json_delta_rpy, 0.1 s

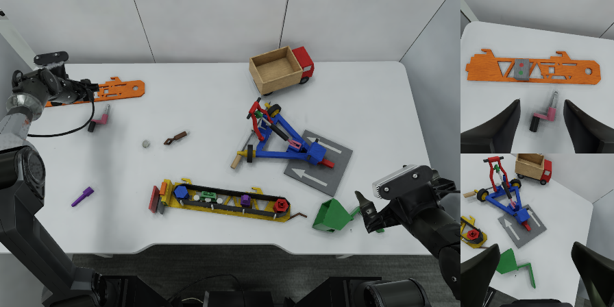R 196 -278 260, 71 11 -69, 41 -87 29, 90. L 496 416 116, 50 7 -87, 16 -99 1, 54. Camera 2 -3 847, 40 2 -92, 1 -100 -2

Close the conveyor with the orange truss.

{"right": {"grip": 0.91}, "left": {"position": {"x": 3.5, "y": 4.8, "z": -4.5}}}
